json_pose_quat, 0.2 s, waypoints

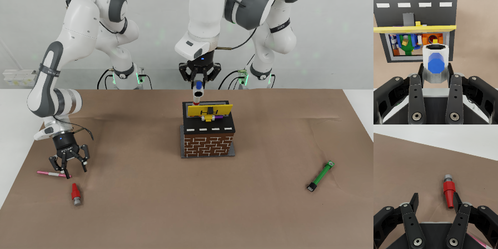R 688 -465 65, 77 38 -51, 43 -90 -2, 62. L 472 4 333, -4 -3 -100, 3 -100 3, 37. Camera 1058 -40 876, -60 1 -80, 0 100 1
{"right": {"position": [0.688, -0.465, 0.065], "rotation": [0.118, -0.849, -0.185, -0.480], "gripper": 0.062}, "left": {"position": [0.472, 0.004, 0.333], "rotation": [0.015, 1.000, 0.017, -0.021], "gripper": 0.037}}

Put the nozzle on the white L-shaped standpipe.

{"right": {"position": [0.712, -0.488, 0.045], "rotation": [0.107, -0.846, -0.186, -0.488]}, "left": {"position": [0.469, 0.007, 0.333], "rotation": [0.006, 1.000, 0.021, -0.013], "gripper": 0.000}}
